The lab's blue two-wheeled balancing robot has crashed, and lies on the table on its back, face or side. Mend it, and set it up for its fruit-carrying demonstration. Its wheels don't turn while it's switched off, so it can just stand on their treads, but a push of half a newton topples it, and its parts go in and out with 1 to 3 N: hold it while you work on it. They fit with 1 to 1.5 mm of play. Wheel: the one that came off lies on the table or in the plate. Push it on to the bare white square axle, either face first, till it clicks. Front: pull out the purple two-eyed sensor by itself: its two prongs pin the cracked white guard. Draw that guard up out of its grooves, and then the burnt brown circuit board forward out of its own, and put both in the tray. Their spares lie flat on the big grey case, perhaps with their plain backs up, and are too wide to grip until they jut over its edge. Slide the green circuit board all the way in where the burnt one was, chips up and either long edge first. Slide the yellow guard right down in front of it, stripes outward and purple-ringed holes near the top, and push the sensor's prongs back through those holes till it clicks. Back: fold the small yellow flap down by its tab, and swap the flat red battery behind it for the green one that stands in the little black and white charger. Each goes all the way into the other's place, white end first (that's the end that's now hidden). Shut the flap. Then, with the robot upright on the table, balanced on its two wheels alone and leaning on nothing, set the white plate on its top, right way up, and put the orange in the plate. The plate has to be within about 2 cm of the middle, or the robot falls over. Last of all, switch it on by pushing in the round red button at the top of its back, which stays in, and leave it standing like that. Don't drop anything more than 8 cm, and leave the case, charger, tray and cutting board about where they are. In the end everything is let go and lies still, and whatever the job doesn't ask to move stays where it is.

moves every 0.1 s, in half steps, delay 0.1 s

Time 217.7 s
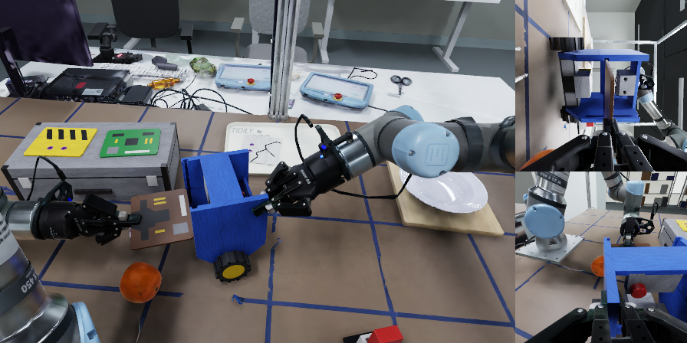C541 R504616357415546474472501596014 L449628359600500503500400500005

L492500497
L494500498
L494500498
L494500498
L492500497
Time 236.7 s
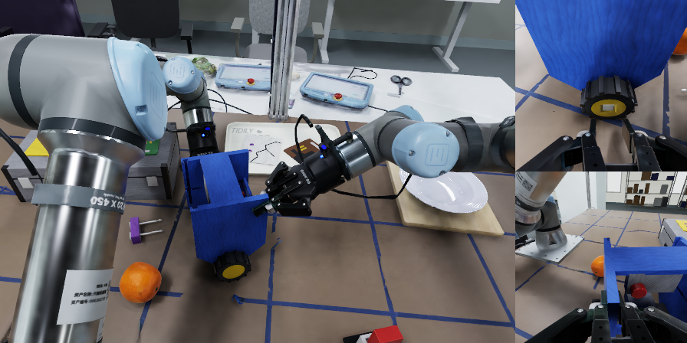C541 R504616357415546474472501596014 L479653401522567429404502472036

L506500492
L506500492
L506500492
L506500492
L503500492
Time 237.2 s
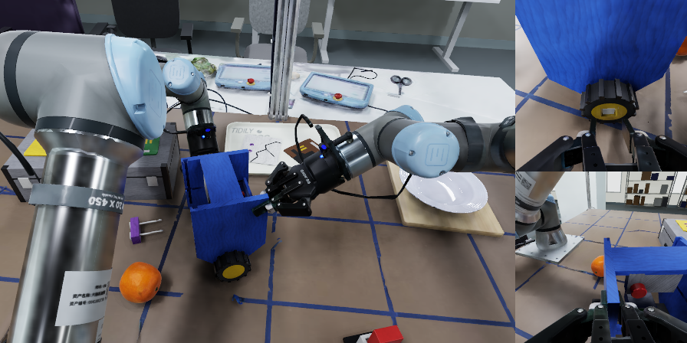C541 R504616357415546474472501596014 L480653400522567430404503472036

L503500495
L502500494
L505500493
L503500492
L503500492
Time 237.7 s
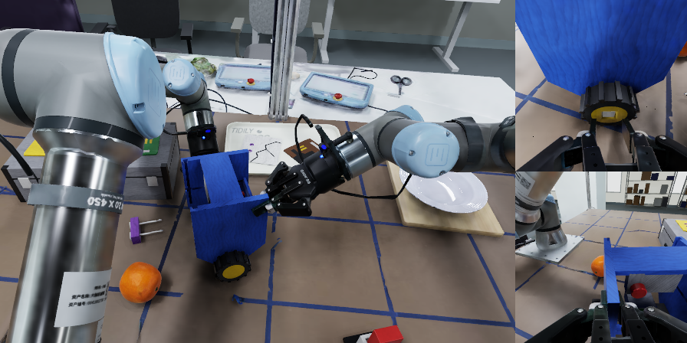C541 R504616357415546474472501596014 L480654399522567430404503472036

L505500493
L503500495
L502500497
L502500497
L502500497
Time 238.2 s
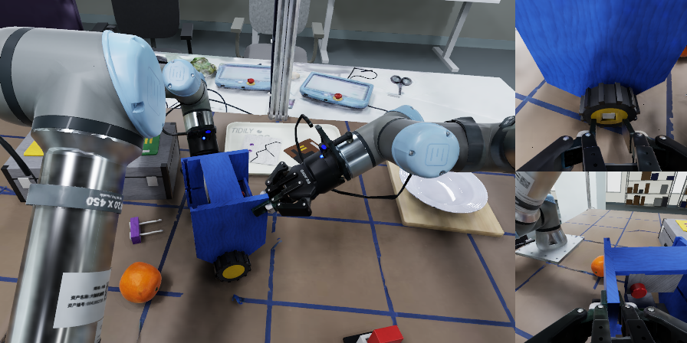C541 R504616357415546474472501596014 L480653398522568430404503472036

hold
hold
L502500497
L503500495
L503500495
L502500497
L502500497
L502500497
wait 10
L497484515
L489456548
L483440563
L482452561
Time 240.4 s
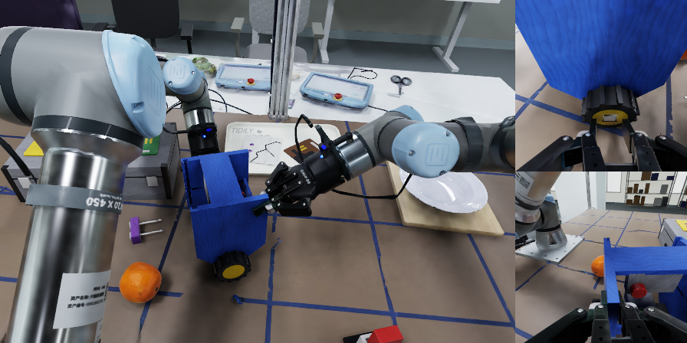C541 R504616357415546474472501596014 L480651399522567430404503472036

L482466543
L489482526
L493494514
L494500508
L494502505
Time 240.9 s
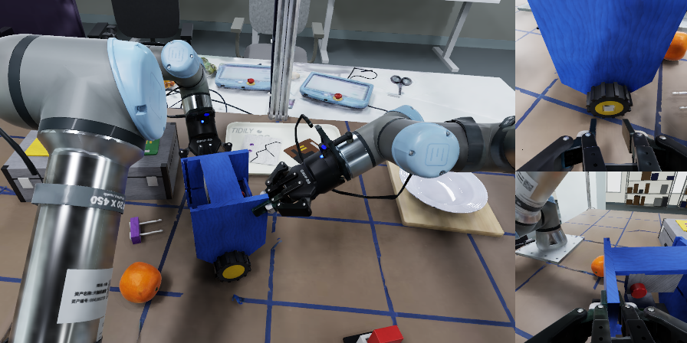C541 R504616357415546474472501596014 L479646405522567430404503472036

L495502504
L496502502
hold
hold
L490492510506500499500
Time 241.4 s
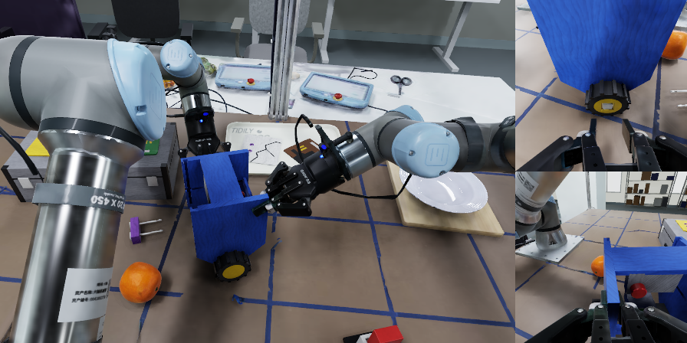C541 R504616357415546474472501596014 L478646406522567430404503472036

L467470538523502499500
L431432574547504499500
L390384613575508501500
L351336640597510504500
L376358616580508504500
L357330618586508509500
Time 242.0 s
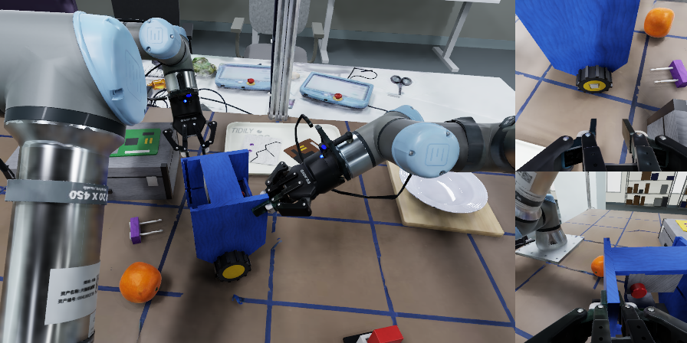C541 R504616357415546474472501596014 L466635418521584449403510477036

L354314608586508513500
L382350582567506512500
L388348571563504515500
L411376550550502513500
L438410533535502510500
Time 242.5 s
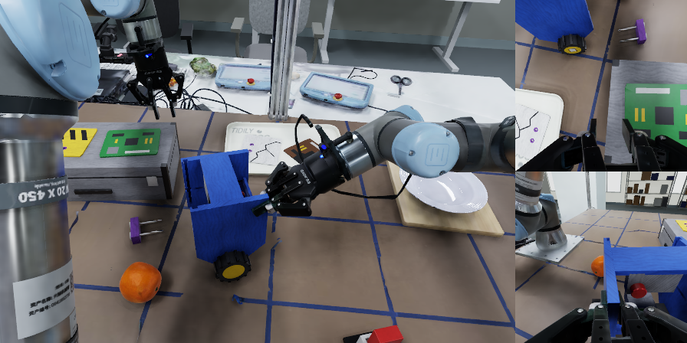C541 R504616357415546474472501596014 L447612433515598485402512485036

L460440519523500506500
L480466508512500504500
L491480503506500502500
L496488499
L498492499
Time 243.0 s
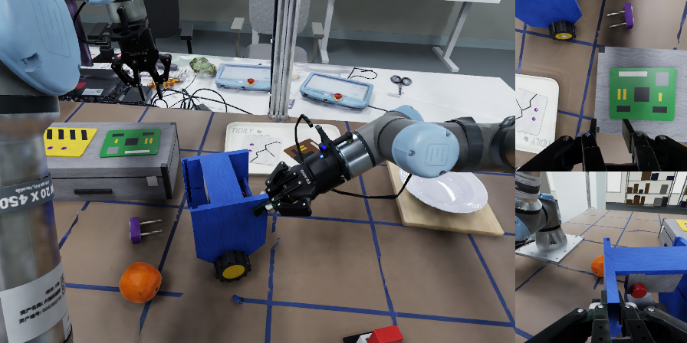C541 R504616357415546474472501596014 L440603437511599497401511487036

L501496498
hold
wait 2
L499504502502500501500
L490514510508500503500
L476528520514500505500
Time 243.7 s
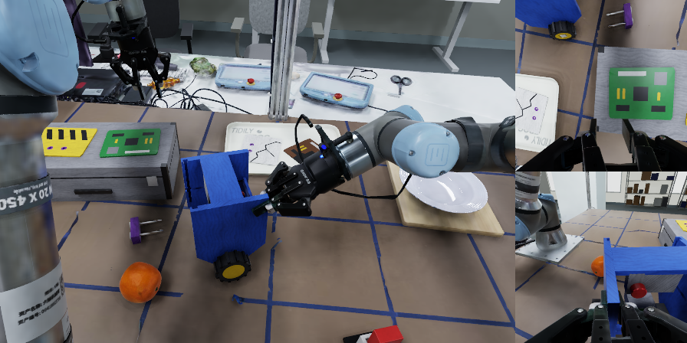C541 R504616357415546474472501596014 L440602437511599498401511487036

L462544530524500507500
L446556536532500510500
L435564538538500512500
L427566535543500515500
L426564526545500516500
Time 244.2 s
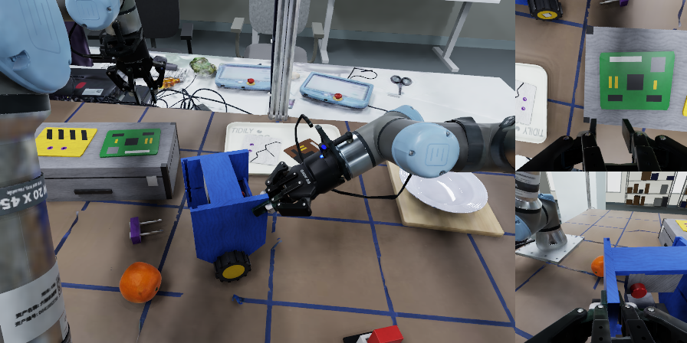C541 R504616357415546474472501596014 L434609441507599511401508488036

L429558519543498518500
L434548510539498517500
L444536503534498514500
L457526499526498511500
L472516498517500507500
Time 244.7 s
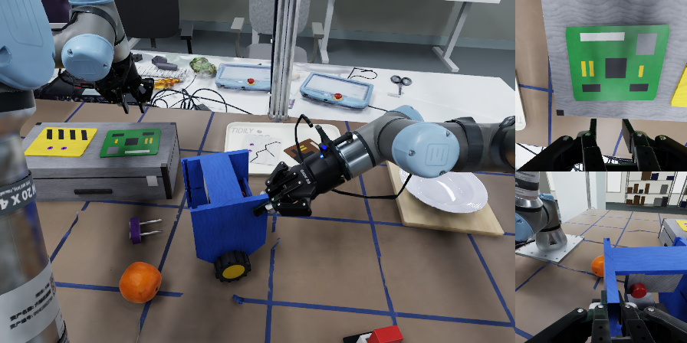C541 R504616357415546474472501596014 L424617444499595532401502489036

L482508497509500504500
L491504499
L493502500
L497502501
hold
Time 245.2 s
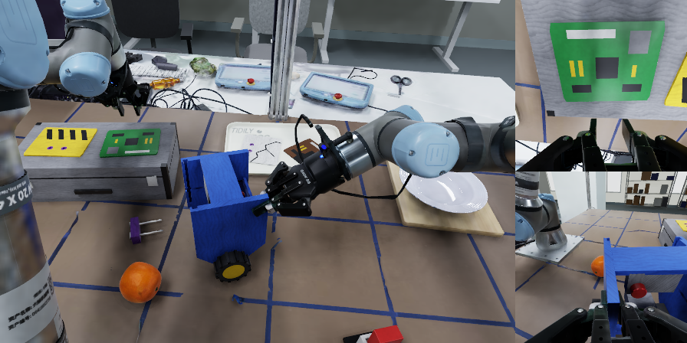C541 R504616357415546474472501596014 L422619444496593537401501489036

hold
hold
L499512504500500500529
L500522507500500500529
L500528510500500500529
L502534511499500502528
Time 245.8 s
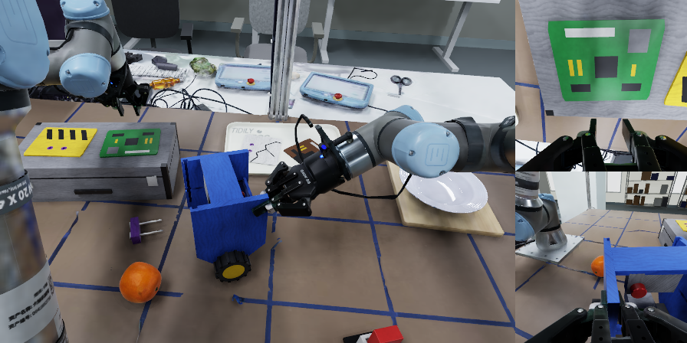C541 R504616357415546474472501596014 L422619444496593538401501489044

L502534511499500502513
L502534511
L502528511
L502526511
L502524511
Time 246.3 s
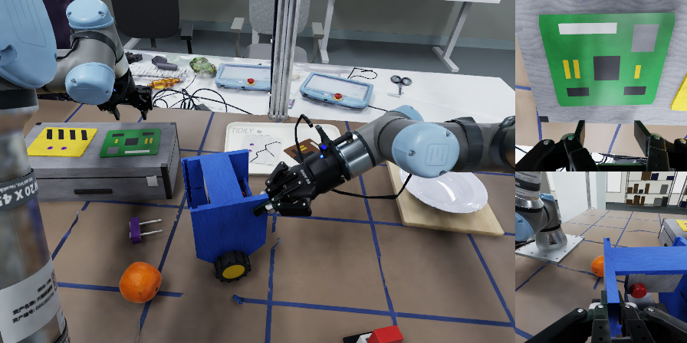C541 R504616357415546474472501596014 L421624445496593537401500489065

L503522509
L503522509
L503520509
L504518508
L504516508
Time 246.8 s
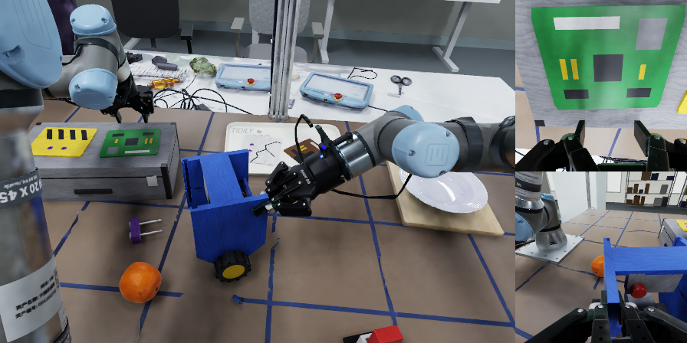C541 R504616357415546474472501596014 L421627447496593537401500489065

L503514507
L503514507
L504512505
L504512505
L502510504
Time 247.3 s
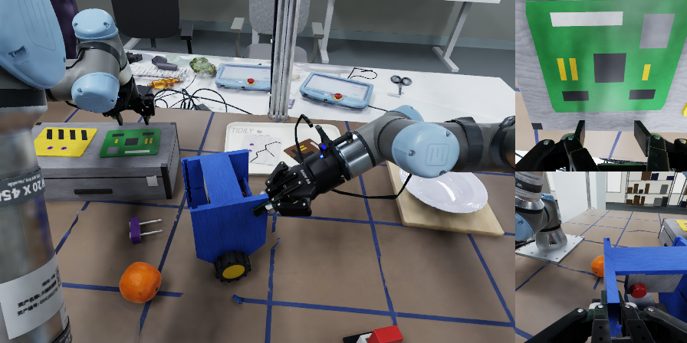C541 R504616357415546474472501596014 L422629447496593537401500489065

L502510504
L502510504
L503510502
L503510502
L503510502
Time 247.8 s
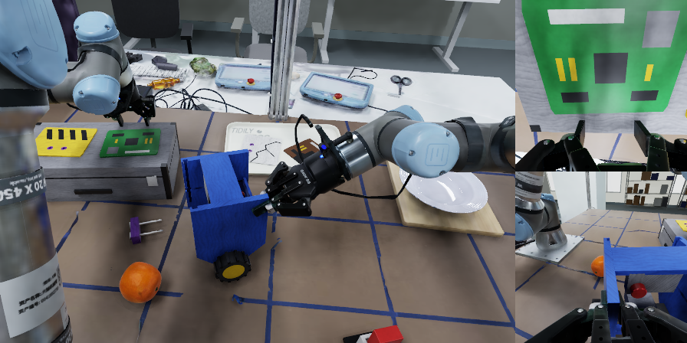C541 R504616357415546474472501596014 L422630448495593537401500489065

L502510501
L503510499
L503512499
L503512499
L503510499
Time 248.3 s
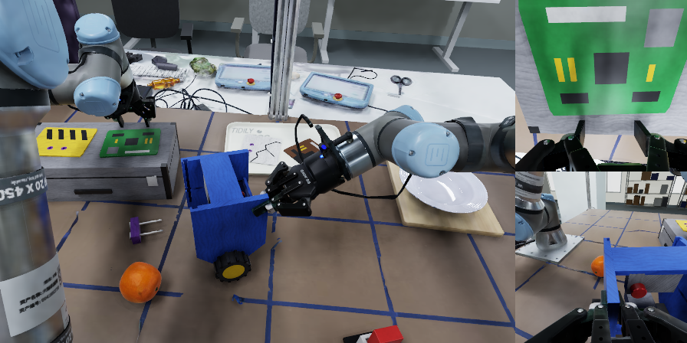C541 R504616357415546474472501596014 L422631448495593537401500489065

L503508499
L503506499
L503506499
L503504499
L503504499
L501504498
L501504498
L501504498
L501504498
L501504498
L501504498
L501504498
L501502498
L502500497
L502498497
L502496497
L502498490
L503498482
L504498476
L504498473
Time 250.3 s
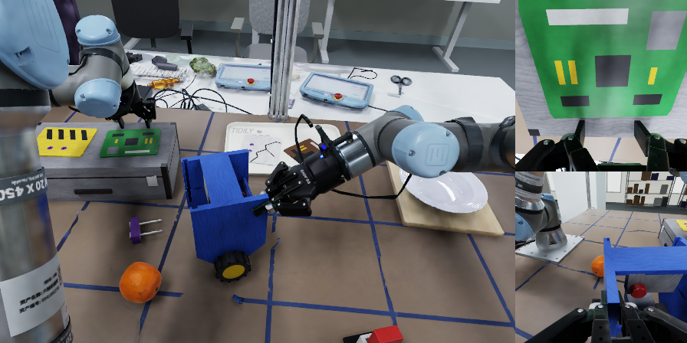C541 R504616357415546474472501596014 L422632447495593537401500489065

L503498471
L503498471
L504498469
L503498468
L503498468
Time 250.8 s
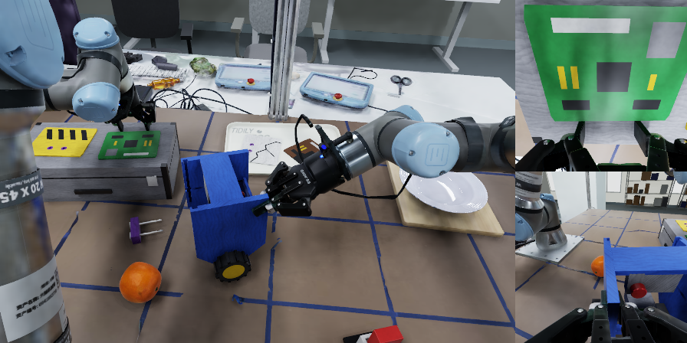C541 R504616357415546474472501596014 L423632443495593537401500489065

L503498468
L503496468
L502496470
L502496470
L502496470
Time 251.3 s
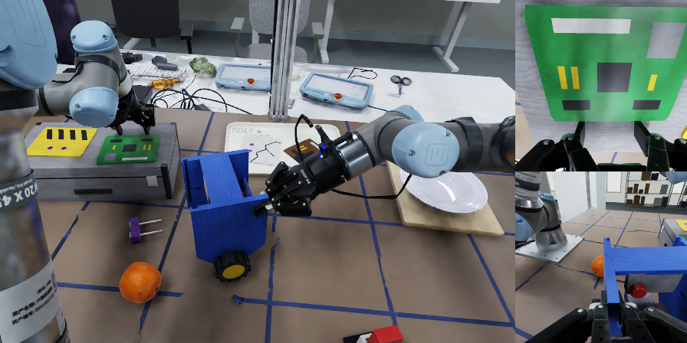C541 R504616357415546474472501596014 L423632439496593537401500489065

L502496470
L502496470
L503496471
L503496471
L503496471
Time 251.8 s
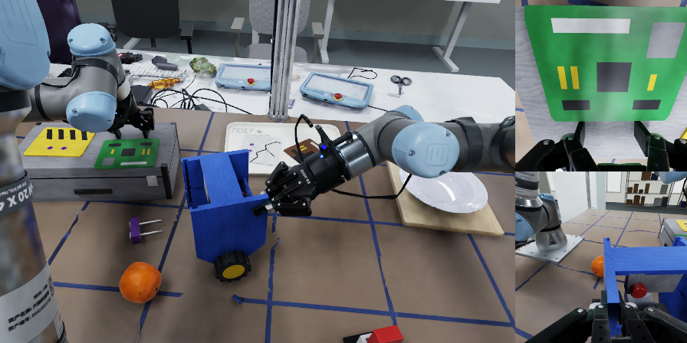C541 R504616357415546474472501596014 L424632434496593537401500489065

L502496470
L502496470
L502496470
L502496470
L503496471
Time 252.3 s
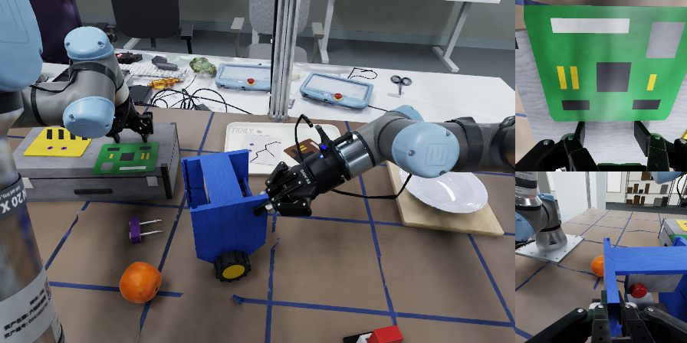C541 R504616357415546474472501596014 L424632430496593537401500489065

L502496477
L501496484
L499486494
L498476503
L498466503
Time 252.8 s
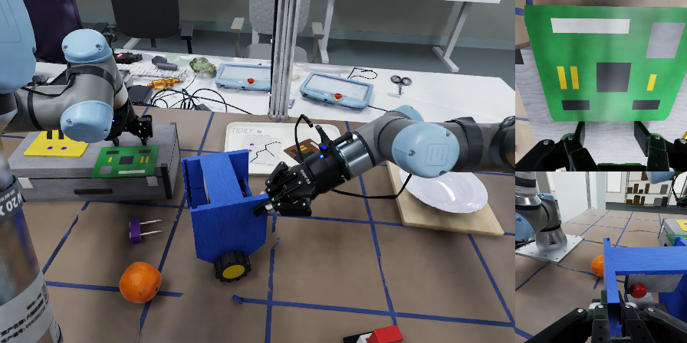C541 R504616357415546474472501596014 L425632427496593537401500489065

L498456503
L498450499
L499448494
L500446493
L500446490
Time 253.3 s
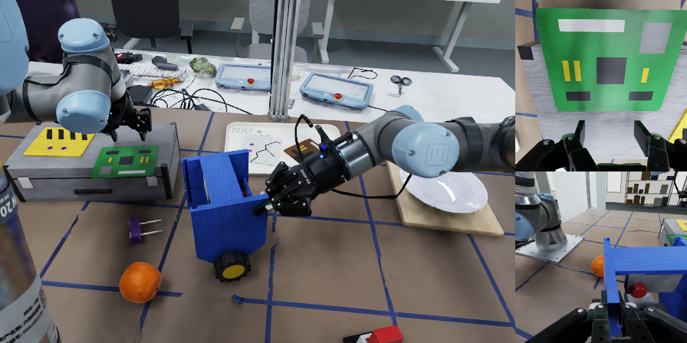C541 R504616357415546474472501596014 L425627426496593536401500489065

L500458493
L499468494
L498478499
L499486502
L499488502
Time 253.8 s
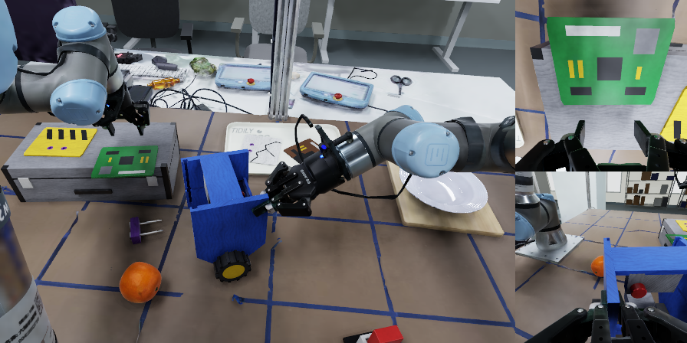C541 R504616357415546474472501596014 L425622425496593537401500489065

L499490502
L499492502
L499494502
hold
hold
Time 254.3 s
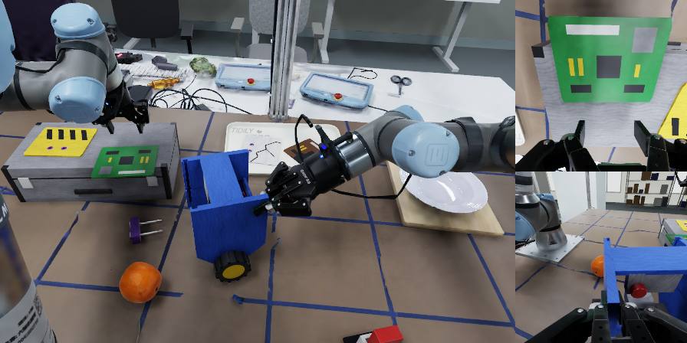C541 R504616357415546474472501596014 L425621425496593537401500489065

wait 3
L500506490497502498500
L496512463490506493500
L496522422480514486500
L500530374469522474500
L508532328461528461500
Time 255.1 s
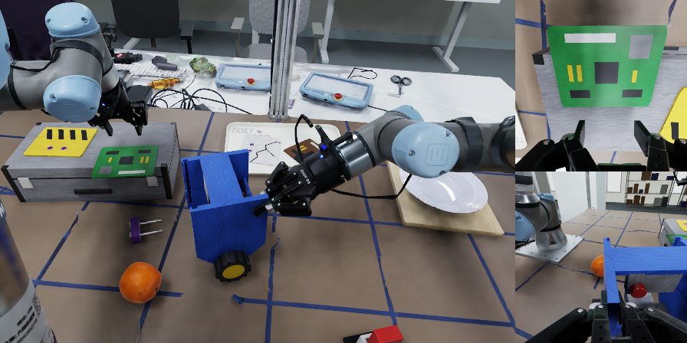C541 R504616357415546474472501596014 L424622422499594534400502491065

L524528290459532447500
L543518267460532435500
L563502262466530426500
L579486270474524421500
L589472294483518420500
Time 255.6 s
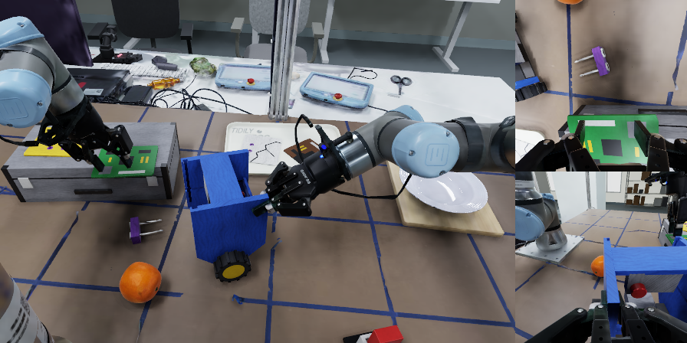C541 R504616357415546474472501596014 L428625391529595512404528504065

L588462327491510425500
L579460365497504434500
L561466406500500451500
L541478441501498467500
L526488467501498481500
